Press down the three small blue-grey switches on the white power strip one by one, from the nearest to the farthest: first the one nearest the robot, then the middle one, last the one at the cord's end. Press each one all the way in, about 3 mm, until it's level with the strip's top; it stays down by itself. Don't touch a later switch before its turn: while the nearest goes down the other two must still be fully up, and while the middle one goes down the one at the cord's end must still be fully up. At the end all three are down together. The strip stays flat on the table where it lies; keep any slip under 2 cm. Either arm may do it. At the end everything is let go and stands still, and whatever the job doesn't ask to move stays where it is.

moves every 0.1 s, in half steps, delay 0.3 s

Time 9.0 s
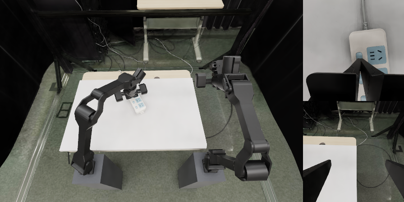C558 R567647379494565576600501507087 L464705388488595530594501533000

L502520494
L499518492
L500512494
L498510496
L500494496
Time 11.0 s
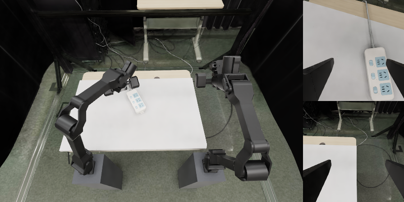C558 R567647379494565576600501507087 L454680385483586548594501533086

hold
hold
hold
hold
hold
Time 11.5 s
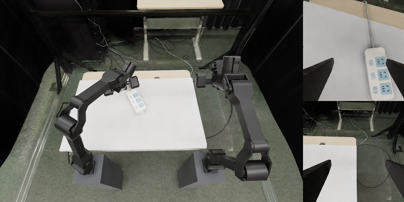C558 R567647379494565576600501507087 L454680385483586548594501533086

hold
hold
hold
hold
hold
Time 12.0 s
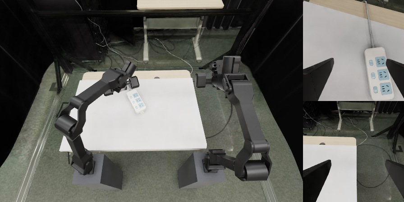C558 R567647379494565576600501507087 L454680385483586548594501533086

hold
hold
hold
hold
hold
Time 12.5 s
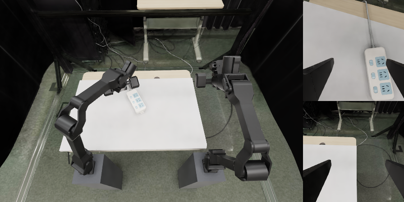C558 R567647379494565576600501507087 L454680385483586548594501533086

done
